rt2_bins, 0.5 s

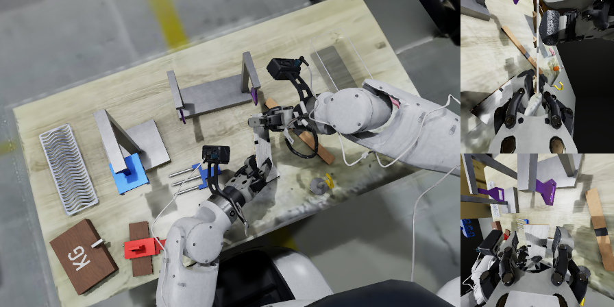R 446 -197 167, 45 49 -74, -1 -83 -56, 71. L 361 -169 119, 40 -87 -30, -45 -47 76, 7. Camera 219 -15 908, 24 -11 -96, -40 -91 0

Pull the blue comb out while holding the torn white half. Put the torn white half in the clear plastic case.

0 130 130 125 127 128 128 193 128 128 128 128 128 128 255
